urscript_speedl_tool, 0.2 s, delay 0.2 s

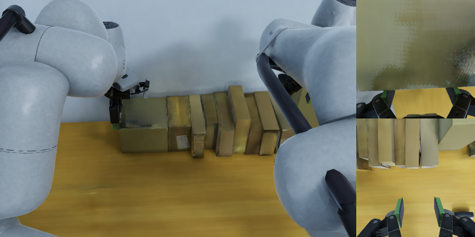R 312 595 792, -1 94 34, 100 -1 5, 55. L -199 812 962, 0 100 0, 4 0 -100, 88. Camera 892, 0 64 77, 100 0 0

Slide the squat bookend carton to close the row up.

speedl(in_tool([0.000, 0.005, 0.002, -0.01, -0.01, 0.01]), a=5) # right
rq_move(96) # right
speedl(in_tool([-0.127, -0.010, -0.021, 0.00, 0.00, 0.00]), a=5) # left
rq_move(1) # left
